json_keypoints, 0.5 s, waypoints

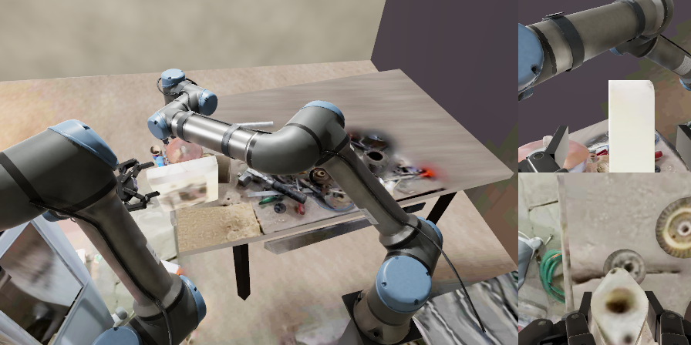R 697 137 106, -5 6 -100, 0 -100 -6, 45. L 441 214 260, -2 -98 19, -93 -5 -37, 87. Camera -256 90 953, 67 -17 -72, -25 -97 0
{"right": {"points": [702.4, 129.6, 225.2, 696.7, 169.2, 107.4, 696.9, 104.1, 103.6]}, "left": {"points": [443.9, 331.3, 236.3, 391.0, 211.0, 240.0, 490.8, 216.3, 279.4]}}

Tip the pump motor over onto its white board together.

{"right": {"points": [702.1, 128.7, 222.3, 696.1, 147.7, 103.3, 696.2, 122.6, 101.9]}, "left": {"points": [444.0, 331.5, 236.3, 391.2, 211.2, 239.9, 491.0, 216.5, 279.4]}}
